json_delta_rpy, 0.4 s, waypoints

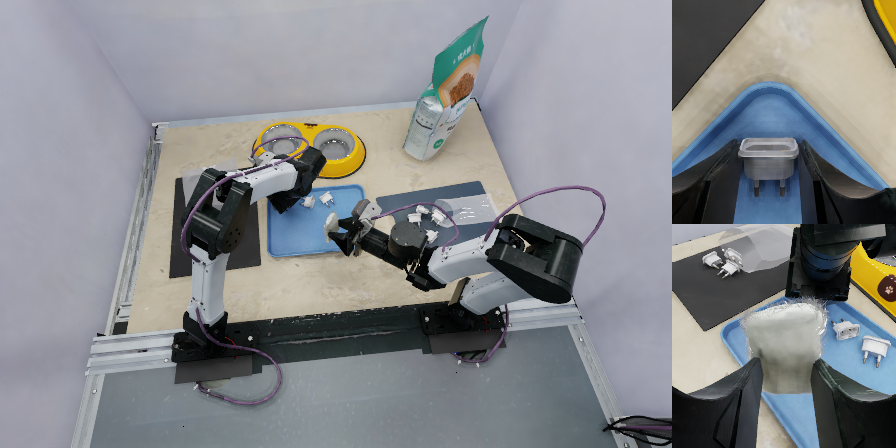R 213 -10 144, 59 80 -2, 80 -59 1, 34. L 389 135 24, 47 49 -73, 71 -70 -2, 38. Camera -190 12 889, 49 -3 -87, -10 -99 -2

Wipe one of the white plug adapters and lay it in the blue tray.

{"right": {"position": {"x": 0.1, "y": 0.0, "z": -0.1}, "grip": 0.00}, "left": {"position": {"x": -0.4, "y": 0.3, "z": -0.5}, "rotation": {"roll": 0.0, "pitch": 0.0, "yaw": 0.1}, "grip": 0.65}}
